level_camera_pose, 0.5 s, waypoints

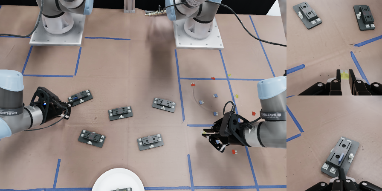R -260 778 398, 41 68 61, 83 0 -56, 0. L 284 733 267, -48 82 30, 38 -11 92, 16. Camera 798, 5 86 50, 100 -6 0
R435695350541568561583500444000 L571683317452582530538489592016

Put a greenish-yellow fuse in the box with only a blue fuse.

L564671319509599512570485570000
